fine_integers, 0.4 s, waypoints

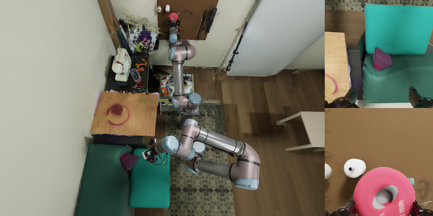R 197 -1139 299, -1 -100 -1, -100 1 0, 85. L 374 281 404, 44 4 -90, -3 100 3, 87. Camera 284 394 1450, 1 -38 -93, -100 -2 0
19716,-113900,29860,12059,-12209,12044,8521,37420,28132,40449,-256,26888,477,8716

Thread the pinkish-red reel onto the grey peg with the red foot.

19609,-114277,29710,12048,-12200,12043,4563,37409,28137,40457,-252,26880,471,8760
